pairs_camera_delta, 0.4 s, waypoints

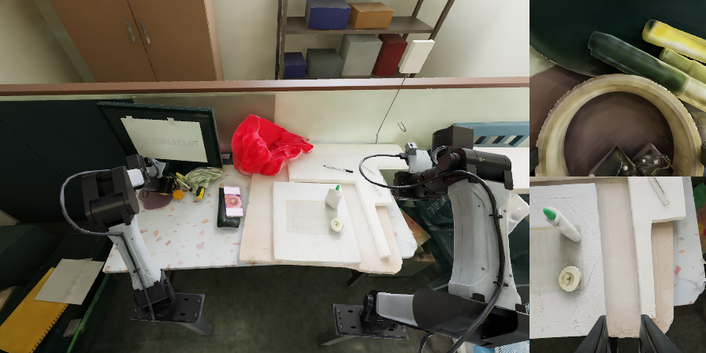R 373 41 620, 1 23 97, 100 5 -2, 21. L -448 39 999, 8 10 99, 99 11 -9, 86. Camera 814, 1 -65 -76

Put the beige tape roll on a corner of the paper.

R: position x=+0 y=+0 z=+0 rotation rx=-0.1 ry=+0.0 rz=+0.0 grip=+1 | L: position x=+0 y=-19 z=-21 rotation rx=+0.0 ry=-0.1 rz=+0.0 grip=-5
